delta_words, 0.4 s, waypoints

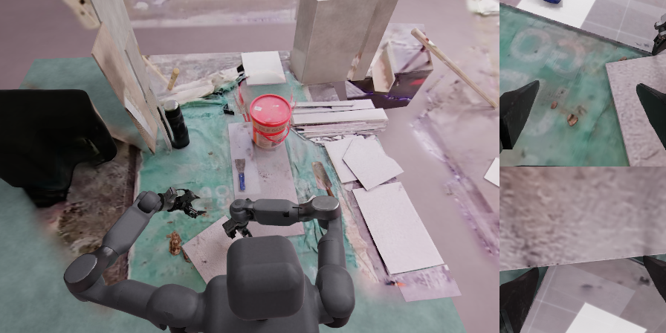R -33 1406 502, 0 100 1, -62 -1 78, 88. L -225 1266 601, 63 71 31, 44 0 -90, 83. Camera 1422, 0 84 55, 100 -1 0

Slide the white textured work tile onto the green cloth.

R left 15 down 2 near 15 tipnear 1 ccw 1 L right 0 tipaway 0 open 1
